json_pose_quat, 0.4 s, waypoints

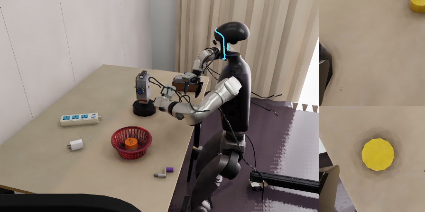R 218 -115 78, 10 41 -91, 93 -37 -7, 67. L 283 57 97, 11 -85 -51, -98 0 -20, 81. Camera -97 1120 756, 32 -80 -51, -93 -37 0
{"right": {"position": [0.218, -0.115, 0.078], "rotation": [0.147, -0.812, -0.542, -0.159], "gripper": 0.067}, "left": {"position": [0.283, 0.057, 0.097], "rotation": [0.282, 0.580, -0.647, 0.406], "gripper": 0.081}}

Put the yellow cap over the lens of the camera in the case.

{"right": {"position": [0.218, -0.113, 0.053], "rotation": [0.082, -0.787, -0.605, -0.091], "gripper": 0.068}, "left": {"gripper": 0.082}}
